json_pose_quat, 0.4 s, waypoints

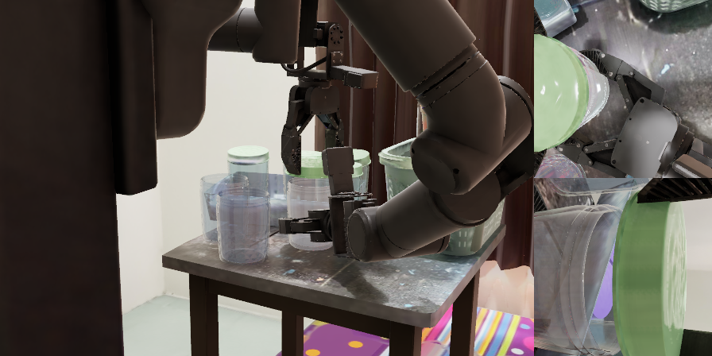R 442 7 38, 62 74 -26, 77 -64 0, 82. L 428 -8 136, -1 0 -100, -97 26 1, 89. Camera -621 -570 405, 82 52 -23, 53 -85 0
{"right": {"position": [0.442, 0.007, 0.038], "rotation": [0.258, -0.717, -0.338, -0.552], "gripper": 0.082}, "left": {"position": [0.428, -0.008, 0.136], "rotation": [0.004, 0.609, -0.793, -0.002], "gripper": 0.089}}

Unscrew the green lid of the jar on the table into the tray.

{"right": {"position": [0.442, 0.008, 0.038], "rotation": [0.259, -0.717, -0.338, -0.553], "gripper": 0.062}, "left": {"position": [0.429, -0.007, 0.149], "rotation": [0.001, 0.608, -0.794, -0.002], "gripper": 0.070}}
